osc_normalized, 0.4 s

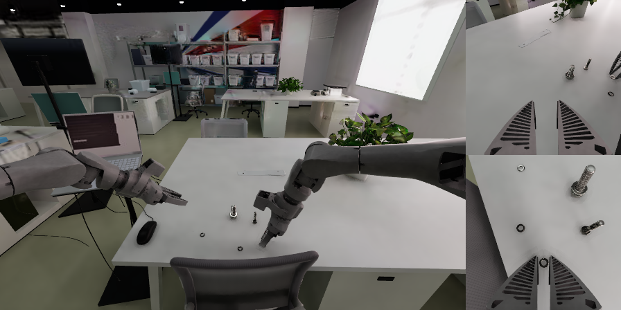R 522 -85 25, 12 26 -96, 90 -43 0, 21. L 622 235 139, 47 -53 -70, -75 -66 0, 42. Base. Camera 42 25 630, 89 0 -45, 0 -100 0

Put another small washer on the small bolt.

[0.009, -0.001, -0.009, 0.001, 0.002, -0.005, 0.64, 0.000, 0.000, 0.000, 0.000, 0.000, 0.000, 0.27, 0.000, 0.000, 0.000]
